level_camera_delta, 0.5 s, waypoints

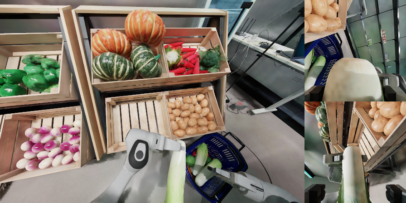R 313 542 15, -90 10 41, 17 98 13, 77. L 155 540 111, 96 25 -16, 20 -95 -26, 69. Camera 1160, 2 78 63, 100 -2 0

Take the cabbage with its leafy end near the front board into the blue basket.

R467487517514495507501 L532493442499521477459
